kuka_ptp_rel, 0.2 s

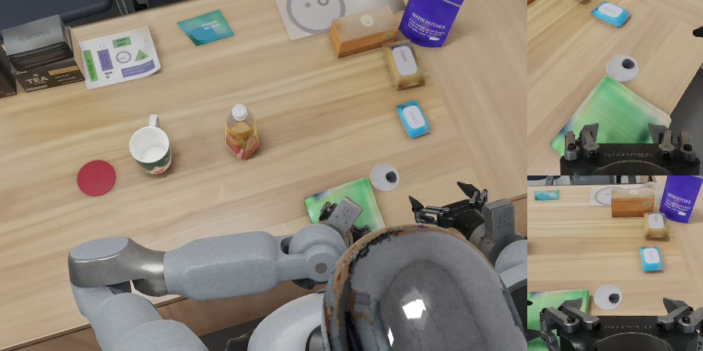R joints -105 -18 -3 142 74 28 44, 297 -285 162, 74 10 -67, 11 -99 -3, 102. L joints 29 -66 59 -117 -88 38 -64, 296 -133 77, 39 -42 -82, -75 -67 -1, 66. Camera -23 119 1288, 34 -7 -94, -19 -98 0

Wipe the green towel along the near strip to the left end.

R: PTP_REL {A1 -0.01, A2 0.00, A3 0.01, A4 0.04, A5 -0.01, A6 -0.07, A7 0.07}
R: GRIP(101.8)
L: PTP_REL {A1 -2.03, A2 -2.36, A3 2.42, A4 4.76, A5 0.59, A6 -2.48, A7 2.94}
L: GRIP(64.8)
